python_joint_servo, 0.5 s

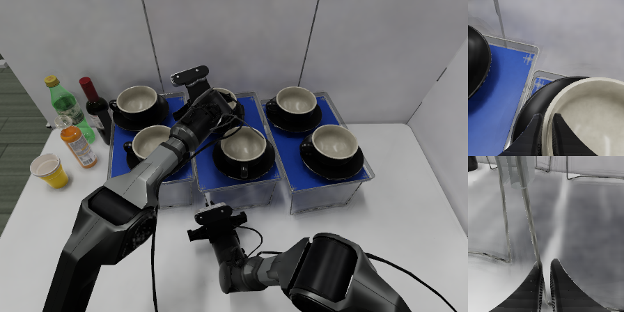R joints 62 136 -66 51 -52 -22, 368 73 41, 88 32 -33, 34 -94 0, 5. L joints -32 137 -134 43 60 -69, 580 104 199, 73 24 -64, 38 -92 9, 8. Camera 1 8 732, 61 0 -79, 0 -100 0
right.servo_j([1.081, 2.380, -1.146, 0.896, -0.912, -0.390])
right.gripper.move(0.005)
left.servo_j([-0.551, 2.397, -2.335, 0.758, 1.042, -1.198])
left.gripper.move(0.008)

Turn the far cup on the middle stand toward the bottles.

right.servo_j([1.080, 2.379, -1.148, 0.896, -0.907, -0.393])
right.gripper.move(0.000)
left.servo_j([-0.488, 2.300, -2.153, 0.667, 0.807, -1.016])
left.gripper.move(0.000)
